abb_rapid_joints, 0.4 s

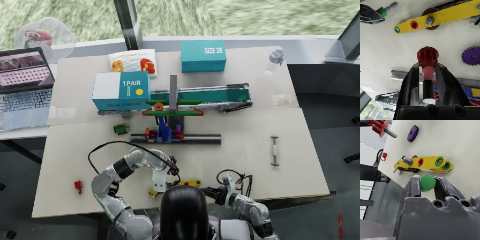R joints 16 -39 -6 -33 79 50 18, 165 -72 49, 41 83 -38, 35 -52 -78, 17. L joints -82 59 -55 -13 0 -41 -83, 230 46 129, 9 -32 -94, 20 93 -30, 17. Camera -30 8 1063, 45 0 -90, -3 -100 -2
T_ROB_R: MoveAbsJ [15.6,-39.1,-6.2,-33.3,78.7,50.3,18.2], vmax, fine, tool0;
T_ROB_R: g_MoveTo 16.6;
T_ROB_L: MoveAbsJ [-82.5,59.0,-55.1,-12.6,-0.1,-41.1,-82.7], vmax, fine, tool0;
T_ROB_L: g_MoveTo 17.4;

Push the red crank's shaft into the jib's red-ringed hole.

T_ROB_R: g_MoveTo 0.0;
T_ROB_L: MoveAbsJ [-92.1,49.9,-65.4,-14.4,4.4,-47.0,-80.8], vmax, fine, tool0;
T_ROB_L: g_MoveTo 0.0;
